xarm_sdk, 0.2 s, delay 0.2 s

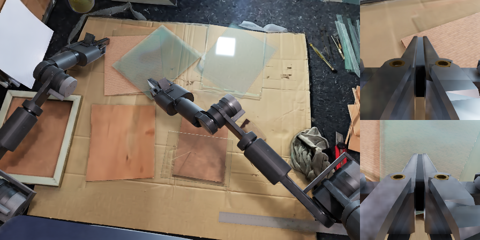R 627 128 29, 62 58 -52, 68 -73 0, 0. L 771 319 27, 79 -21 -57, -25 -97 0, 0. Camera 49 -49 975, 43 6 -90, 14 -99 0
right.set_servo_cartesian([627.1, 127.8, 28.7, -179.9, -58.4, 42.8])
right.set_gripper_position(0)
left.set_servo_cartesian([771.2, 319.3, 26.9, -180.0, -55.2, -14.6])
left.set_gripper_position(0)

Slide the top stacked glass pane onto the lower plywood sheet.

right.set_servo_cartesian([621.1, 149.5, 29.8, -180.1, -58.4, 44.1])
left.set_servo_cartesian([771.0, 319.6, 26.9, -180.0, -55.1, -14.6])
